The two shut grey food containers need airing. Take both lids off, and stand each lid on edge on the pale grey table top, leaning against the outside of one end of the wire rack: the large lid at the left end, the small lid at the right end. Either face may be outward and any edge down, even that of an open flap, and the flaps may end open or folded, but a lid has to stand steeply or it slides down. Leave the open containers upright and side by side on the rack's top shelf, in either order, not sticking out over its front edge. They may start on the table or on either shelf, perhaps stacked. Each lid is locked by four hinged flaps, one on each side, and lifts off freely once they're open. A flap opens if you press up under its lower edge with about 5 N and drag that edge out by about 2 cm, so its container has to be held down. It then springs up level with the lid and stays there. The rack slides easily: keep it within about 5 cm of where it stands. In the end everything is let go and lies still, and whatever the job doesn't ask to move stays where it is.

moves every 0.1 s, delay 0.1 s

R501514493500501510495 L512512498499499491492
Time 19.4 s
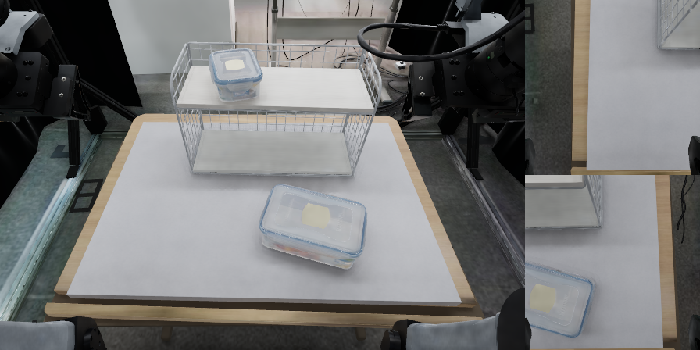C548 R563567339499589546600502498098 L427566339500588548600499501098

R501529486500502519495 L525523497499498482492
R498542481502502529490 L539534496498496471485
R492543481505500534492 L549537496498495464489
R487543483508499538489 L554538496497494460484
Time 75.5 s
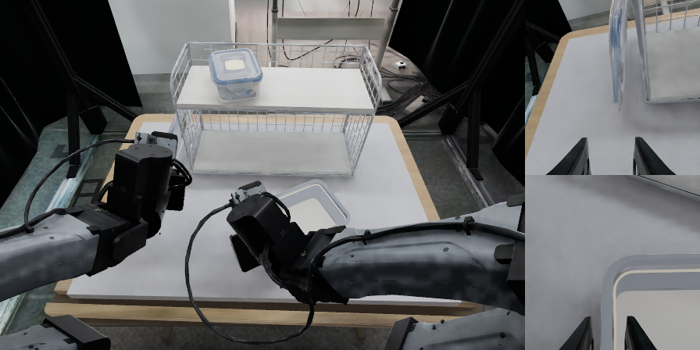C548 R495629331468565568590498544015 L451612354485546588598521506030

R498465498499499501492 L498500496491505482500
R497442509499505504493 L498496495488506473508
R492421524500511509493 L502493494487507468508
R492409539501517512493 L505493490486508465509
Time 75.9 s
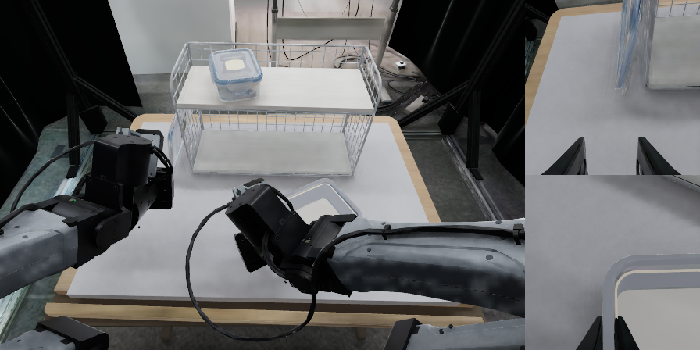C548 R498622330476574563591495541008 L447612351495560580600503504037

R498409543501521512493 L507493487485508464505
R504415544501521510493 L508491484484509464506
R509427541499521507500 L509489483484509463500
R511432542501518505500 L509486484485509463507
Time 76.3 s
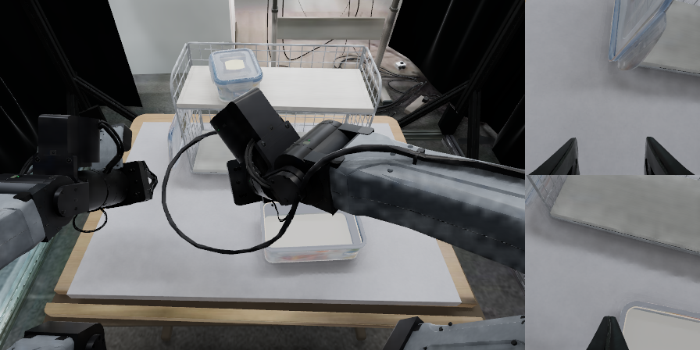C548 R499596343485575564598500522000 L443610345518572567595469507045

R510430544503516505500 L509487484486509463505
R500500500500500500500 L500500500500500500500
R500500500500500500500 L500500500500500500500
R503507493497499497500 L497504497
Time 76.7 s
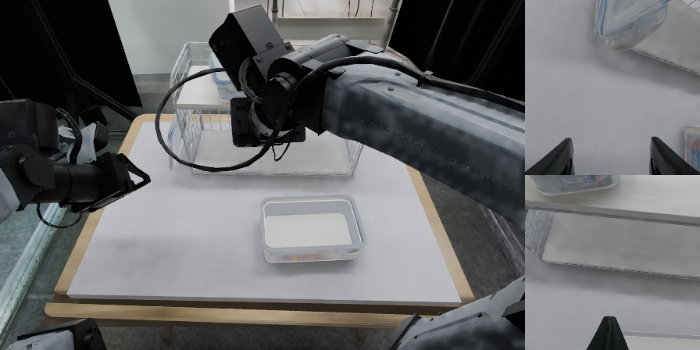C548 R501587351491575565599501512000 L444608343533572560588453509049

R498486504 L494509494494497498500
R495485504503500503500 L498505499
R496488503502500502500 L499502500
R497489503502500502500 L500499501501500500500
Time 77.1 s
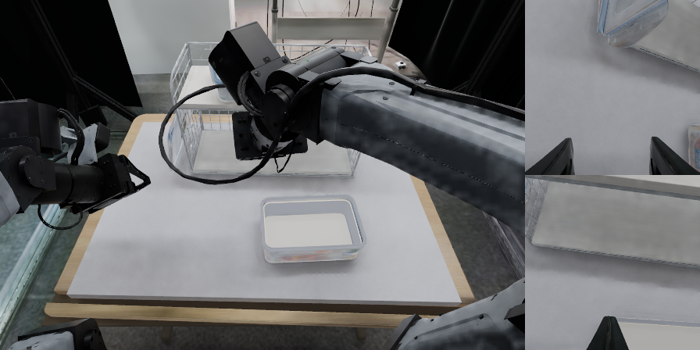C548 R502589349492577563599499513000 L443609342532574559588454511049

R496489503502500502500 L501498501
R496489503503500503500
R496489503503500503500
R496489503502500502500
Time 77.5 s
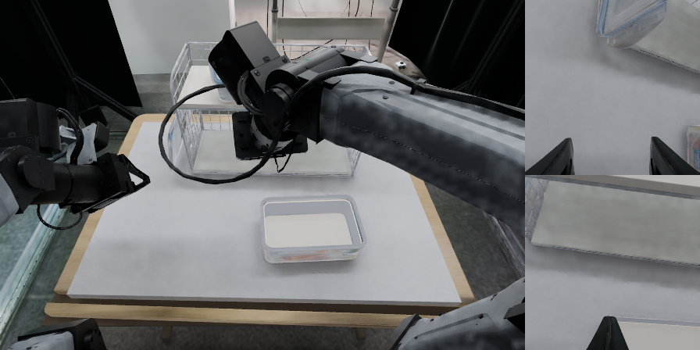C548 R502589349493578563599499513000 L443608342532574560588453511049

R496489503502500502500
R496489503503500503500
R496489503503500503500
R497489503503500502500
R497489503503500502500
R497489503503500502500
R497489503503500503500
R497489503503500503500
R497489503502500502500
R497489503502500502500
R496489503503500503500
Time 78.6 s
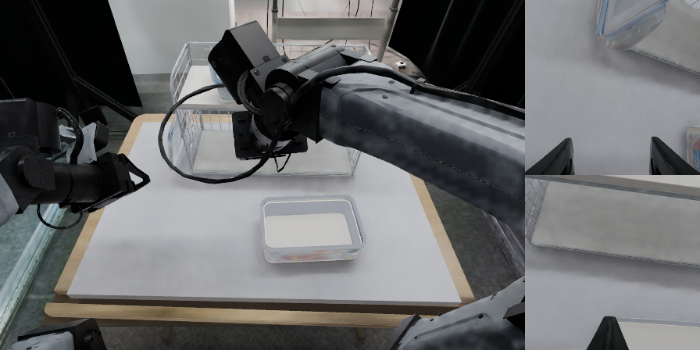C548 R502588349492577563599499513000 L443608342531574560588453511049

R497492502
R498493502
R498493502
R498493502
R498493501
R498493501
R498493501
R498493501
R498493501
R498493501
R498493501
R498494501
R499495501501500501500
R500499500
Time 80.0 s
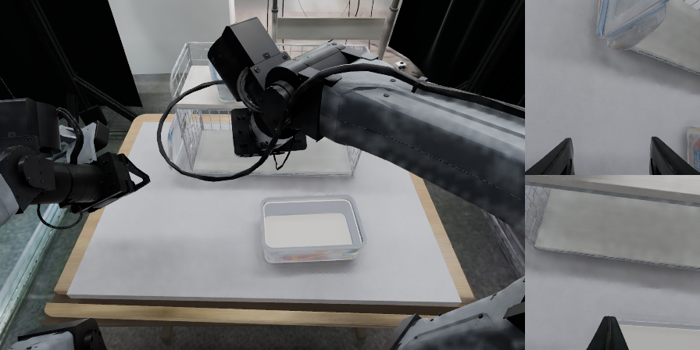C548 R501588350492577564599500513000 L443608342531574560588453511049

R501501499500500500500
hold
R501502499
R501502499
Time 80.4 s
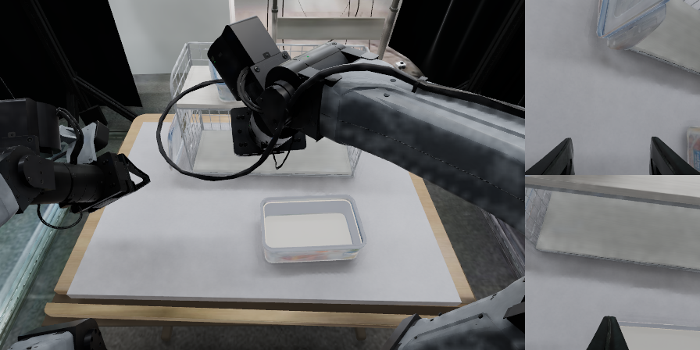C548 R501587350491576564599500513000 L443608342531574560588453511049

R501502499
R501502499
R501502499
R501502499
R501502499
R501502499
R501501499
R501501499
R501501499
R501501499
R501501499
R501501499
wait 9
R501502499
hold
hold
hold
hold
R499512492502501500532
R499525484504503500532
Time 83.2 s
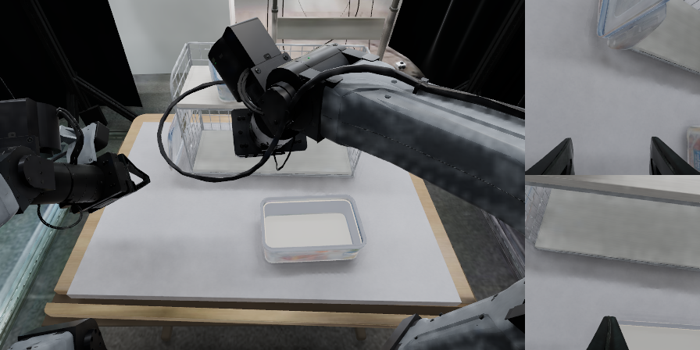C548 R502588349492577564599500513006 L443608342531574560588453511049

R500524484504504500519
R499525482505505500510
R499525483508506501510
R500530479508506501505
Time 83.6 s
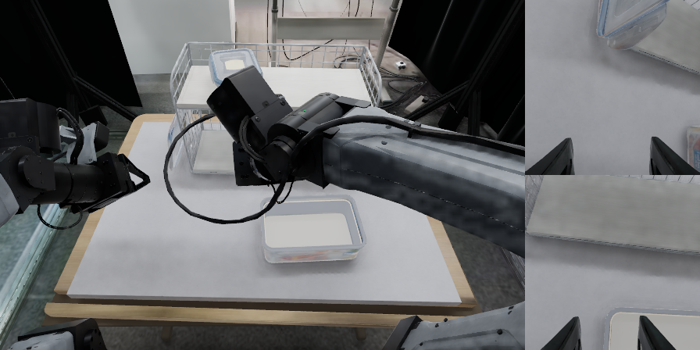C548 R502599342492574567599500512041 L443608342531574560588453511049

R501522485507506501500
R502524490507507501500
R500527493507506501500
R501536491506506500500
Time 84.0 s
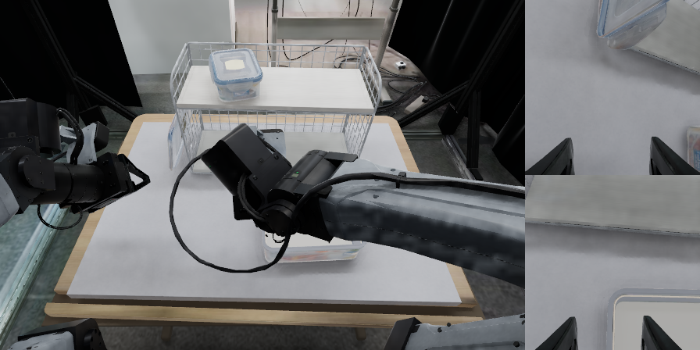C548 R501608337494570571600500509041 L443608342531574560588453511049

R502526495505505500500
R502526500503504499500
R500526505502503499500
R500529505500502497500
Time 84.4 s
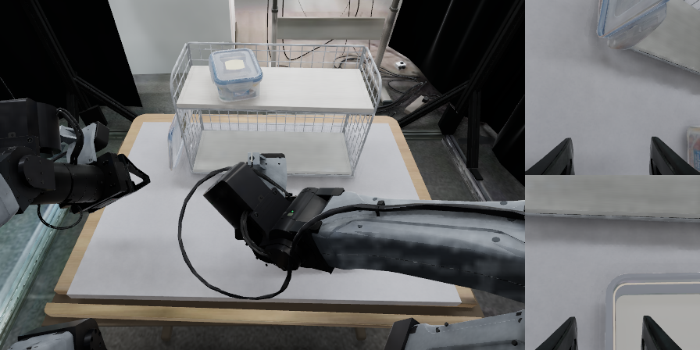C548 R502616336494566575600502506041 L443608342531574560588453511049

R501527504500502497500
R501519503
R501516502
R501514502
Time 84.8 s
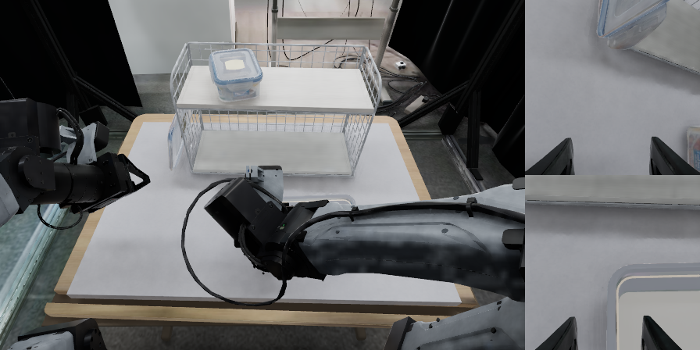C548 R501623336494566575600502506041 L443608342531574560588453511049

R501514502
R502514501
R502513501
R502513501
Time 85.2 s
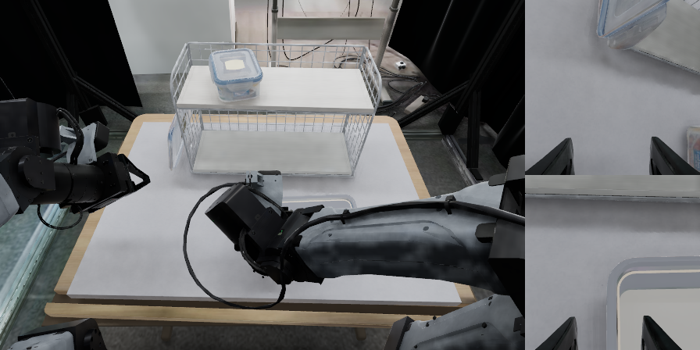C548 R501627336494566575600502506041 L443608342531574560588453511049

R501512502
R501509502
R502507501
R502505501
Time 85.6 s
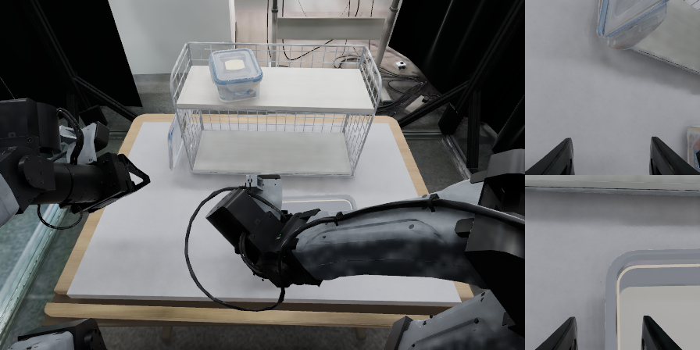C548 R501629336495566575600501506041 L443608342531574560588453511049

R502504502
R501504502
R501504502
R501504502
R501504502
R501504502
R501504501
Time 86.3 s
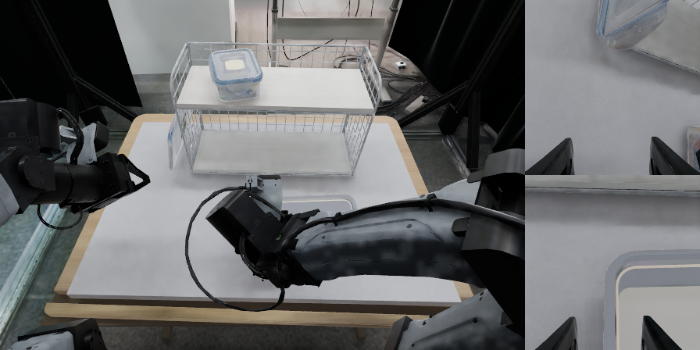C548 R501629337496566575600501505041 L443608342531574560588453511049

R501503500
R500502499
R499502499
R499502499
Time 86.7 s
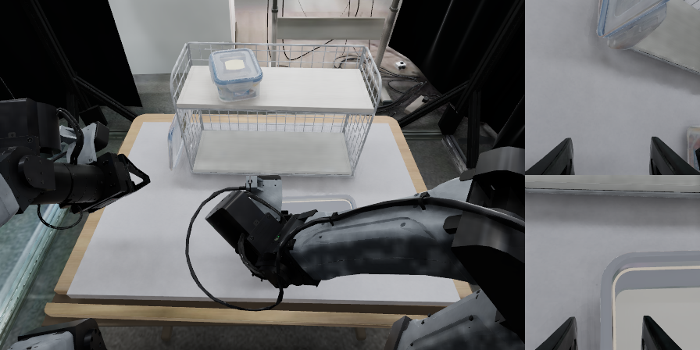C548 R502630337497565576600500504041 L443608342531574560588453511049

R500502499
R499502499
R499502499
R499502499
R499502499
R499502499
R499502499
R499502499
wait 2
R499501502499499500485
R498500505498499500485
R496498505499498500466
R494496504499498501473
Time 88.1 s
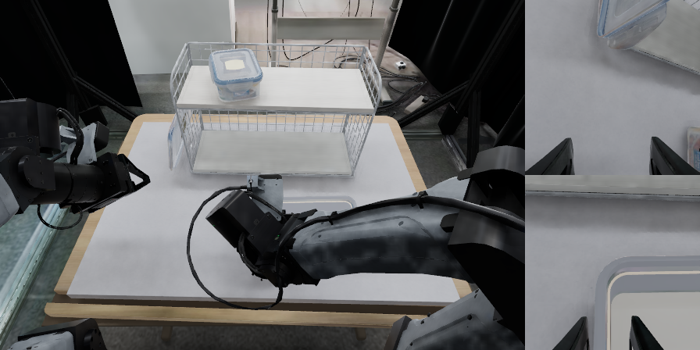C548 R502629338499565576600498503019 L443608342531574560588453511049

R496491502499498500491
R498484502500498500492
R497477503501499500492
R497470504502499501493
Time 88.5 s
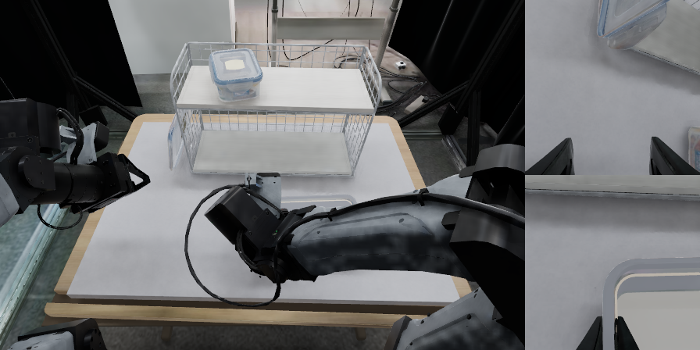C548 R503629337499568574600496504008 L443608342531574560588453511049

R494469507504499503493
R491470509505499506493
R491472510506499506493
R493475509506500504493
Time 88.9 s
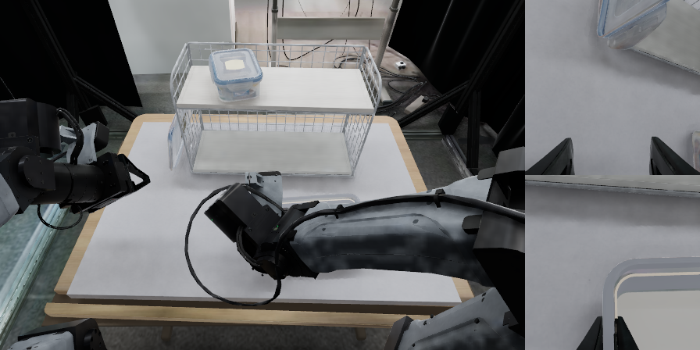C548 R503628336499569572600496505008 L443608342531574560588453511049

R494475509506500504493
R494475509506500504493
R494475509506500504493
R494475509506500504493
R494475509506500504493
R495479509505500503493
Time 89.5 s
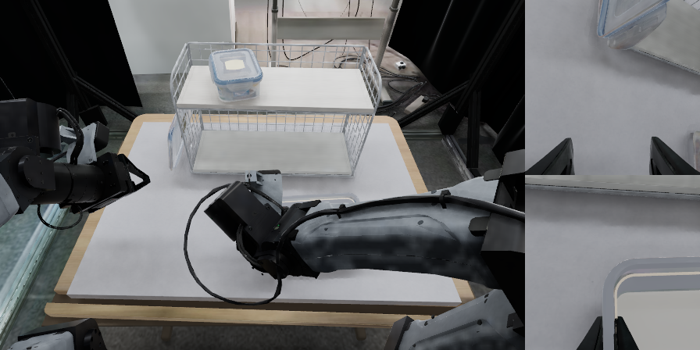C548 R502626337498568573600498505008 L443608342531574560588453511049

R498487506503500501493
R501495503
R502497502
R501497502
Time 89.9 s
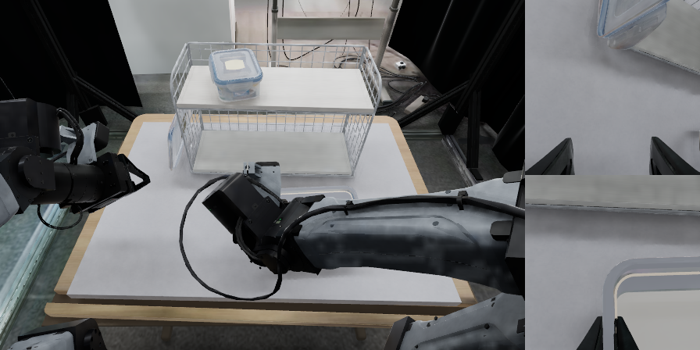C548 R501623338496566575600500506008 L443608342531574560588453511049

R501497502
R501497502
R501497502
R501497503
R501497502
R501497502
R501498502
R501498502
R501498502
R501498501
R501498501
R500480504500500499493
R499461507499500499493
R496441515493498501493
R493432520487496501493
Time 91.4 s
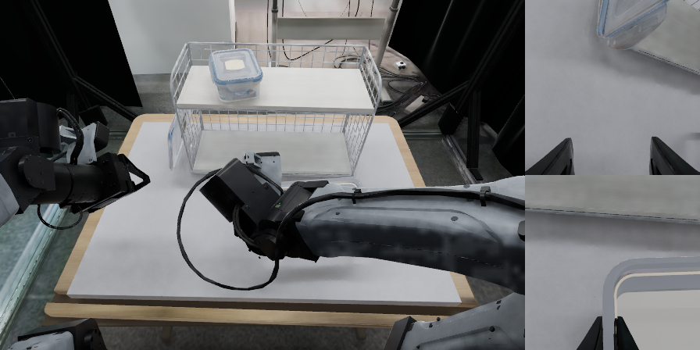C548 R502613340501570572600494505008 L443608342531574560588453511049

R493433522486493500493
R492438523487491499493
R494449526490490497493
R495453530493490496493
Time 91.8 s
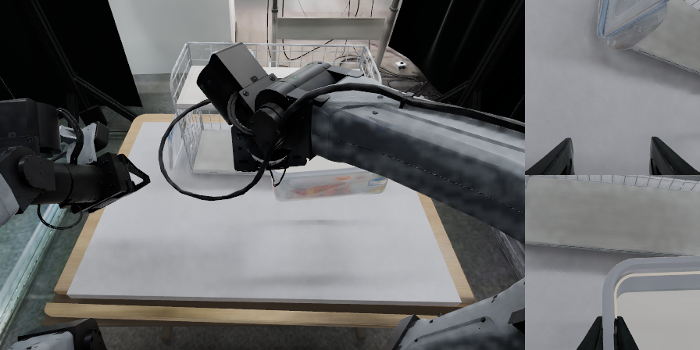C548 R504589347501577564600493507008 L443608342531574560588453511049

R495456538498491496493
R496459544502493496493
R497466551505496497493
R498473556507498498493
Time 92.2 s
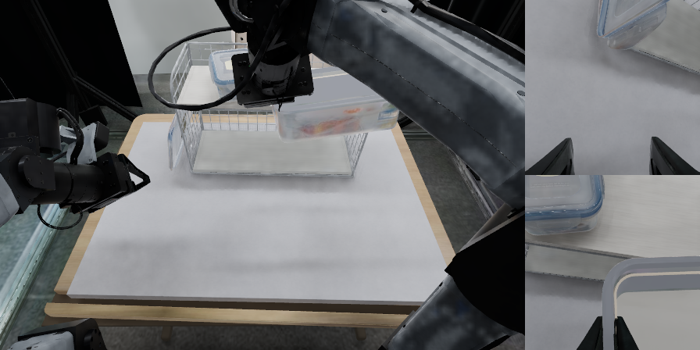C548 R505568363501575566599490510008 L443608342531574560588453511049

R497486553506500499493
R497496548504501500493
R496501546504501502493
R496503535503501502493
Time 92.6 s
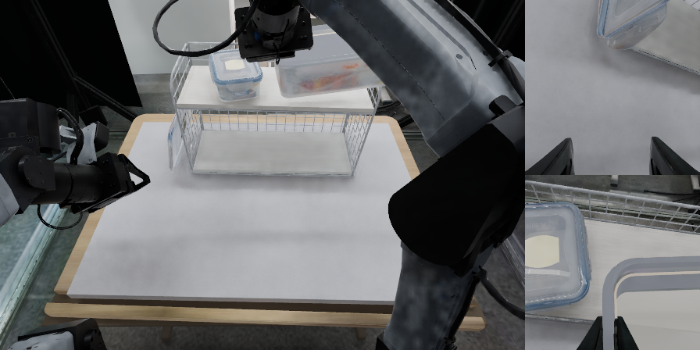C548 R506561380503569572599489506008 L443608342531574560588453511049

R495509534502501503493
R494513538502502505493
R494517545502503507493
R494520534500502505493
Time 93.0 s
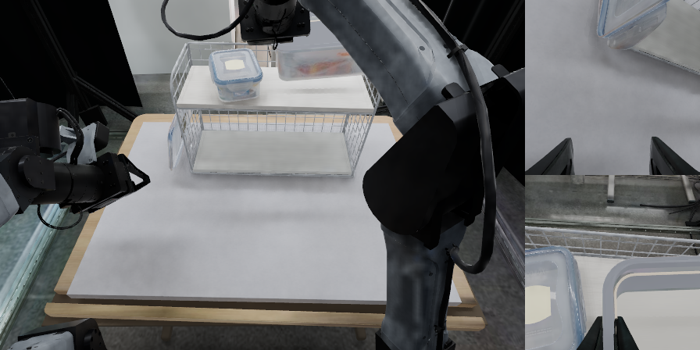C548 R506561389504565576600492502008 L443608342531574560588453511049

R493528530499502506493
R491532529499502507493
R492530523499501506493
R494540516496500504493
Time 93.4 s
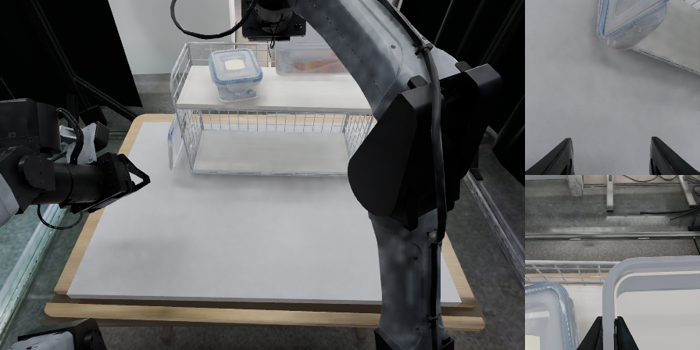C548 R506564399504562578600497498008 L443608342531574560588453511049

R493545510494499502493
R493548506494498502493
R494544505495498502493
R495534501495498502493
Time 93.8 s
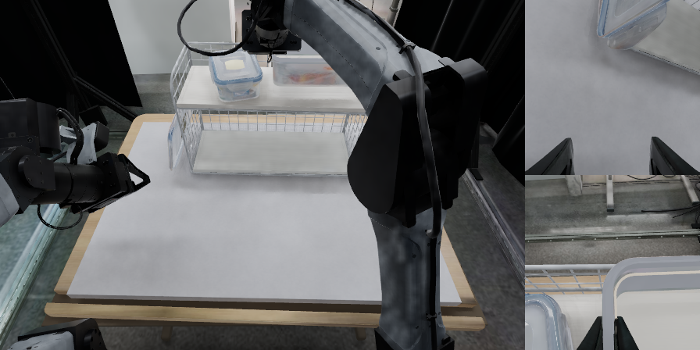C548 R506576404504563577600497497008 L443608342531574560588453511049

R496518499497499502493
R495513498497499503519
R495517498496499503519
R495505497496499503514
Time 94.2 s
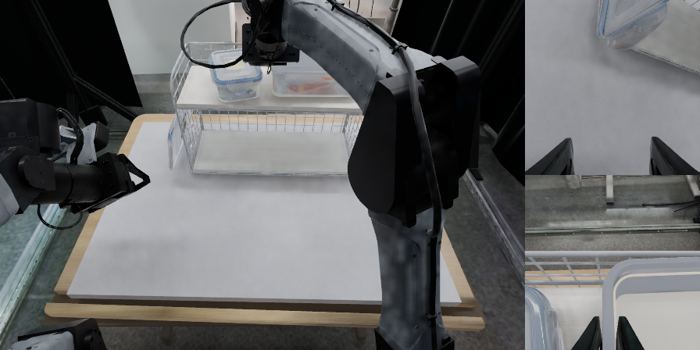C548 R506578404504564576600497497025 L443608342531574560588453511049

R495493497496498503500
R494479495498499503500
R491475496499499504500
R490486482497499503500
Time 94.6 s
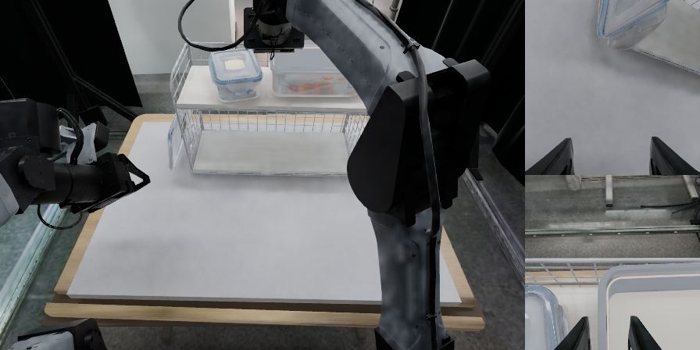C548 R507566400504564577600497497025 L443608342531574560588453511049

R488493470496499503500
R489500468495499502500
R489496470497498503500
R491499477498499503500
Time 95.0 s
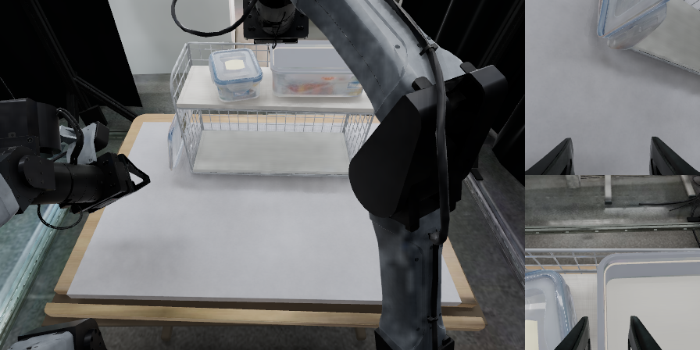C548 R507563394504565576600497497025 L443608342531574560588453511049

R492508482496500502500
R490514485495499502500
R490515487495499502500
R491513486496499502500
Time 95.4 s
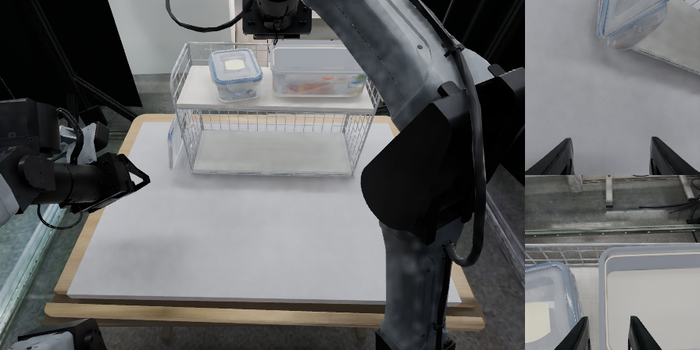C548 R507560390504564577600498497025 L443608342531574560588453511049

R491510486496499502500
R490509487497499502500
R490510491497499502500
R491513493496499502500
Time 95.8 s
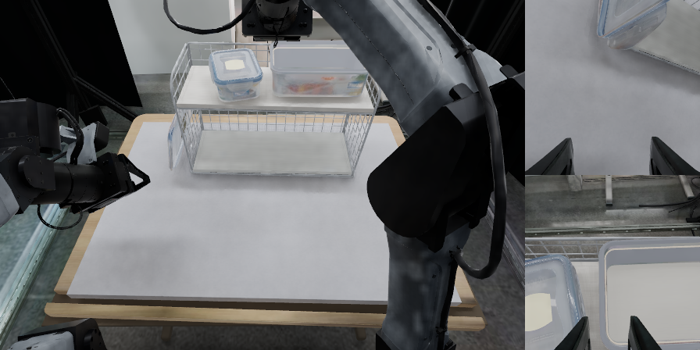C548 R507559387504564577600498497025 L443608342531574560588453511049

R491514494496499502500
R491514494496499502500
R491514495496499502500
R491514495496499502500
R491513495496498502500
R491513494496498502500
R491513495496498502500
R491513495496498502500
R491513494496498502500
R491513495496498502500
R491514495496498502500
R491513494496498502500
R491513495496498502500
R491513495496498502500
R491513495496498502500
R491513495496498502500
R491513495496498502500
R491513495496498502500
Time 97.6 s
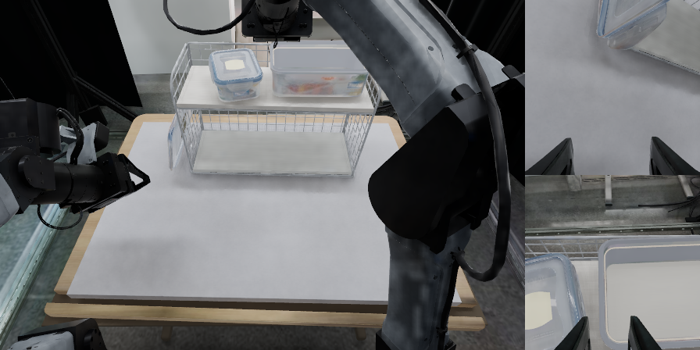C548 R507559387505564576600498496026 L443608342531574560588453511049

R491511495497498502500
R491507496498498503500
R494503498
R496500499
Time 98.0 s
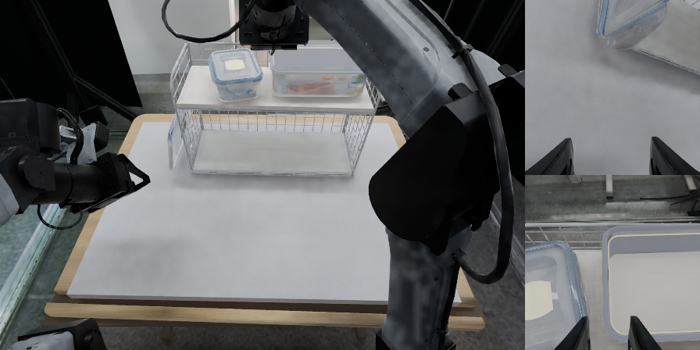C548 R506562386504567574600498497026 L443608342531574560588453511049

R496499499
R496499500
R497500500
R496500500
R494502496501502512500 L500499498498501495505
R492505491501505522500 L500498495496502489505
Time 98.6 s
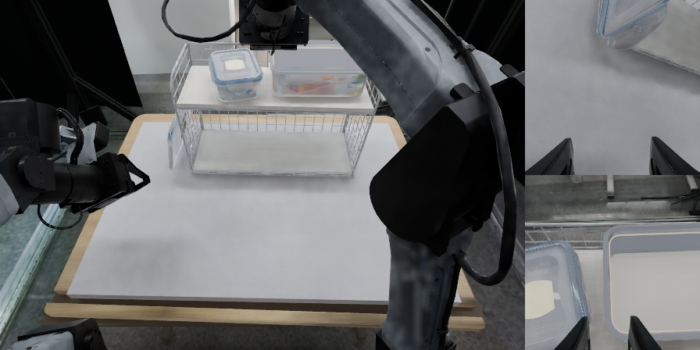C548 R506562386502566575600500497026 L443608342532574560587453512052

R491507485501507531508 L502496493494503483500
R491507483501508536508 L504489494496505479500
R490510483500508539509 L506483497498506477500
R489514483499508540505 L507480499500506476500
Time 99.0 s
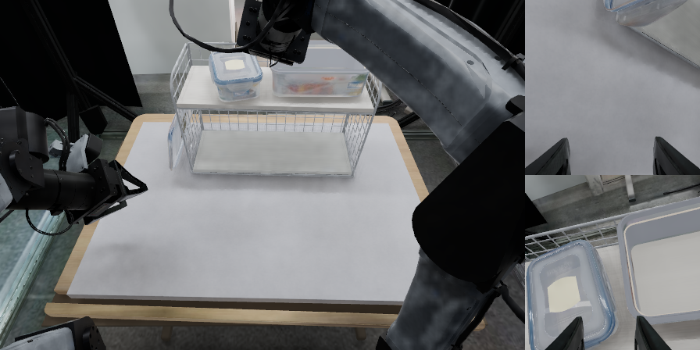C548 R503563381487560579594533491036 L442611337545573550576439520054

R489518483498508540506 L507479500501506476500
R490521483498509540500 L506479500501506476500
R491522483498509540507 L505479502502506476500
R491524482497509540505 L504480504503506476500
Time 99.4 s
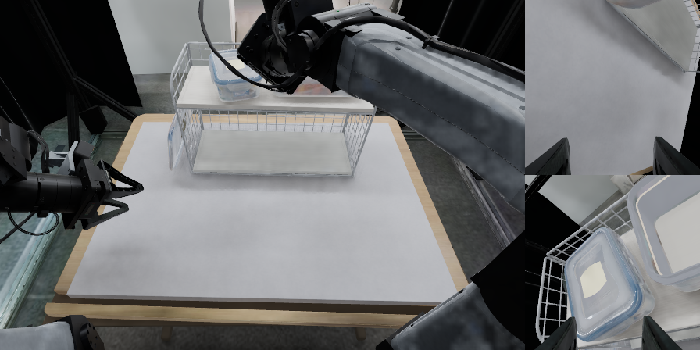C548 R500566376473549583575565486042 L443610335562565544561425525054

R491526481497508540505 L503481505505505478500
R489527480497507539500 L502481507506504479500
R488529480497507539500 L501482508508502486500
R488530481497507539500 L499484509510501493500
